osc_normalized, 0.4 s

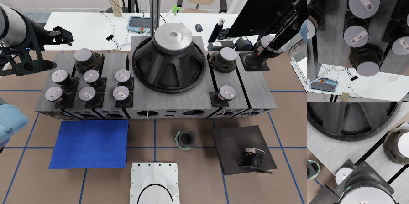R 492 -383 508, 0 0 -100, 71 -70 0, 81. L 516 341 496, 59 16 -80, -27 96 0, 87. Camera 165 11 811, 39 -1 -92, -1 -100 1

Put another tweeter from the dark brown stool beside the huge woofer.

[0.170, 0.100, -0.720, -0.009, -0.003, -0.006, 0.06, 0.000, 0.000, 0.000, 0.000, 0.000, 0.000, -1.00]
